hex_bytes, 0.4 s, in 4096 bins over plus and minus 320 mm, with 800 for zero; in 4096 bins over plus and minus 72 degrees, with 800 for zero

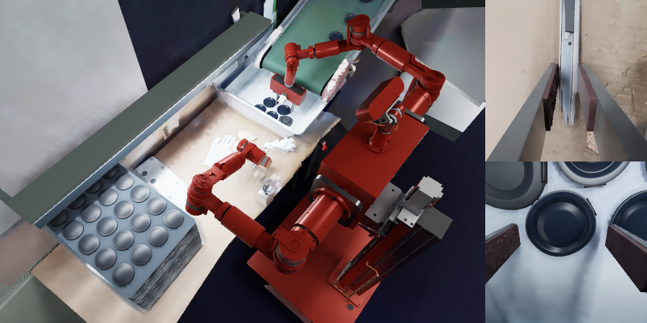R 200 1247 1099, 0 99 11, -79 -7 61, 77. L 61 1266 799, 20 91 36, 86 1 -52, 16. Camera 1281, 0 85 53, 100 0 0

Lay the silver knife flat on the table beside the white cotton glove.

80080080080080080030277D8187C57F980D7EFFFF
